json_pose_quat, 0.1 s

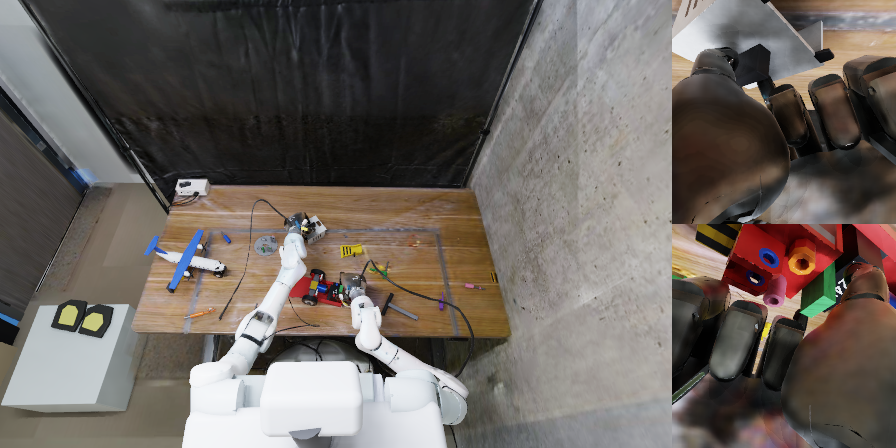R 447 -80 71, 10 22 -97, -97 26 -4, 49, tips -32 -132 241, -30 -192 242, -7 -144 142, 13 -146 138, 32 -150 128. L 753 43 62, 28 -41 -87, 83 56 0, 24, tips -32 152 231, -33 185 232, -12 152 144, 5 158 133, 24 162 123. Camera -106 -29 1373, 55 -2 -83, -2 -100 2
{"right": {"position": [0.447, -0.080, 0.071], "rotation": [0.110, -0.606, 0.785, 0.058], "gripper": 0.049, "thumb": [-0.032, -0.132, 0.241], "index": [-0.030, -0.192, 0.242], "middle": [-0.007, -0.144, 0.142], "ring": [0.013, -0.146, 0.138], "little": [0.032, -0.150, 0.128]}, "left": {"position": [0.753, 0.043, 0.062], "rotation": [0.226, 0.452, 0.855, -0.120], "gripper": 0.024, "thumb": [-0.032, 0.152, 0.231], "index": [-0.033, 0.185, 0.232], "middle": [-0.012, 0.152, 0.144], "ring": [0.005, 0.158, 0.133], "little": [0.024, 0.162, 0.123]}}

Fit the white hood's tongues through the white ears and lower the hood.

{"right": {"gripper": 0.052, "index": [-0.030, -0.191, 0.242]}, "left": {"position": [0.754, 0.040, 0.060], "rotation": [0.227, 0.451, 0.854, -0.123], "gripper": 0.026}}
